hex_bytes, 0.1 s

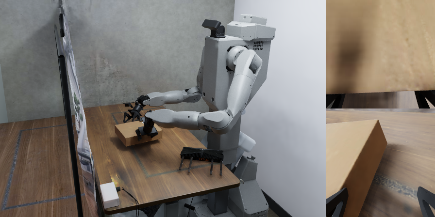R -250 816 1955, -46 52 -72, -72 25 64, 88. L -117 838 1729, -20 87 46, 90 -2 43, 87. Camera 908, 0 34 94, 100 0 0

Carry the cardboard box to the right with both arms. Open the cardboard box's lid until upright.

7BC8B272A7E580D80A0278E385987B7FA80781E066
